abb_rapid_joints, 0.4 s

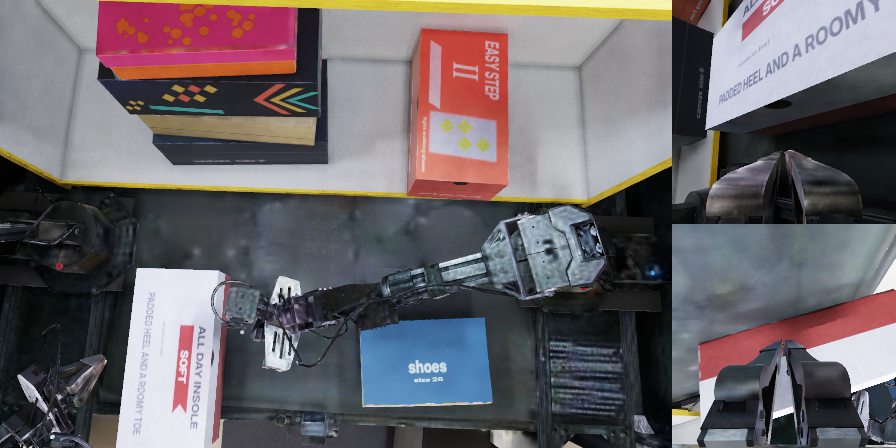R joints 14 28 -2 4 23 21, -161 113 78, -19 61 -77, -96 6 28, 0. L joints -92 14 26 31 98 -86, -220 369 111, 63 -55 -55, -65 2 -76, 0. Camera -147 -29 989, 20 1 -98, 4 -100 0
T_ROB_R: MoveAbsJ [14.3,28.1,-2.3,3.6,23.5,20.7], vmax, fine, tool0;
T_ROB_R: g_MoveTo 0.0;
T_ROB_L: MoveAbsJ [-92.1,14.2,25.8,31.3,98.0,-85.7], vmax, fine, tool0;
T_ROB_L: g_MoveTo 0.0;

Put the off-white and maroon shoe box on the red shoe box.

T_ROB_R: MoveAbsJ [17.0,30.9,-5.4,0.8,19.3,24.4], vmax, fine, tool0;
T_ROB_L: MoveAbsJ [-94.5,19.1,27.6,32.3,96.4,-88.7], vmax, fine, tool0;
